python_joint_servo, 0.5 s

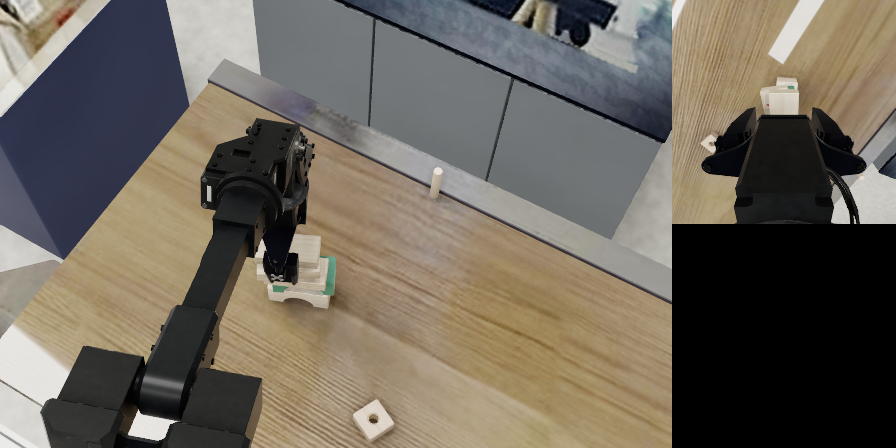R joints 17 17 5 1 68 -96, 339 104 104, 0 0 -100, 92 39 1, 56. Camera 7 -125 841, 44 24 -87, 47 -88 0
arm.servo_j([0.302, 0.290, 0.087, 0.013, 1.181, -1.669])
arm.gripper.move(0.056)

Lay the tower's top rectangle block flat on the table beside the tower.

arm.servo_j([0.302, 0.290, 0.091, 0.013, 1.171, -1.669])
arm.gripper.move(0.038)
